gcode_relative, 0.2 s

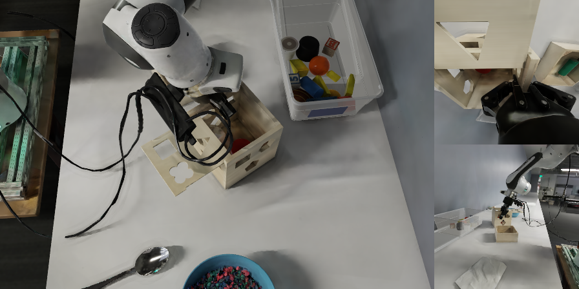R 578 -143 90, 31 18 -93, -52 86 0, 11. Camera 533 -614 842, 3 45 -89, 100 -7 0

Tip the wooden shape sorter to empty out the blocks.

G91 G1 X-1.7 Y0.1 Z23.2 A-0.2 B0.4 C-0.1 S0.0
